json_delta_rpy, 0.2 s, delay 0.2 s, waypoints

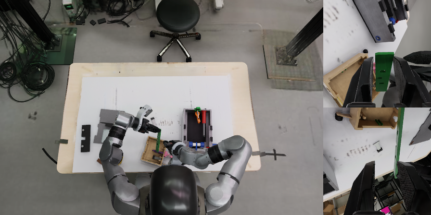R 223 1 131, 44 43 -79, -7 89 44, 24. L 283 46 128, -14 -81 -57, -45 -46 77, 21. Camera 65 38 1115, 31 -1 -95, -1 -100 1

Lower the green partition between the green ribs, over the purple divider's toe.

{"right": {"position": {"x": 10.9, "y": 11.9, "z": 12.0}, "rotation": {"roll": 0.3, "pitch": -3.0, "yaw": 1.1}, "grip": 0.31}, "left": {"position": {"x": 1.5, "y": -1.7, "z": 3.7}, "rotation": {"roll": -0.6, "pitch": -0.4, "yaw": -0.2}, "grip": 0.00}}
